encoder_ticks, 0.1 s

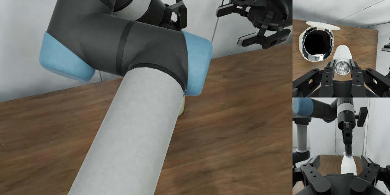R joints -210 -56 59 -2 -38 -181, 577 -203 331, -13 99 0, 99 13 0, 82. L joints -212 -76 81 -118 -113 -40, 590 -80 310, 10 -53 -84, 3 -85 53, 29. Camera 191 76 780, 50 -13 -86, -25 -97 0
-340,1410,2719,2022,1620,-6,82,-367,1184,2965,704,763,1588,29

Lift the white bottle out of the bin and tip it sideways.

-340,1410,2719,2022,1620,-6,82,-330,1159,3064,533,640,1549,0
